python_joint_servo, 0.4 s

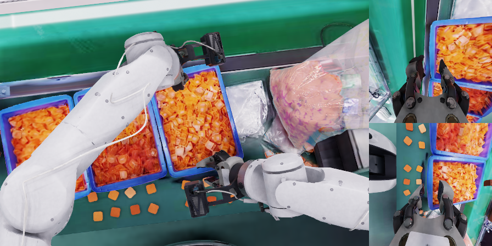R joints -28 -34 6 -122 -57 -23 42, 326 -55 115, 23 53 -81, 93 12 35, 34. L joints 1 -90 13 -41 24 -34 -42, 568 -28 116, 22 -27 -94, -97 -12 -20, 35. Camera 240 6 1151, 19 -2 -98, -12 -99 0
right.servo_j([-0.485, -0.598, 0.098, -2.136, -1.003, -0.396, 0.730])
right.gripper.move(0.034)
left.servo_j([0.019, -1.576, 0.229, -0.723, 0.417, -0.590, -0.733])
left.gripper.move(0.035)

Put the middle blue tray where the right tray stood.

right.servo_j([-0.444, -0.564, 0.133, -2.219, -0.924, -0.405, 0.785])
right.gripper.move(0.035)
left.servo_j([-0.038, -1.534, 0.199, -0.799, 0.371, -0.577, -0.798])
